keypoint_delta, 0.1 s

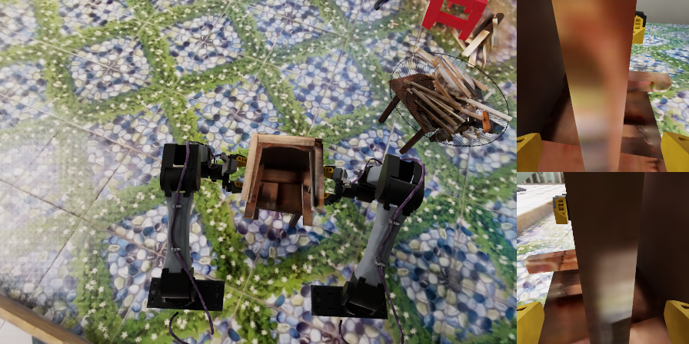R 224 968 382, -96 9 27, 28 0 96, 77. L -23 977 415, 99 11 -6, -6 -1 -100, 76. Camera 1336, 1 92 40, 100 -2 0

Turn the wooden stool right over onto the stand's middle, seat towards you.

R484499515502501492490494486 L522502505497499496504491487
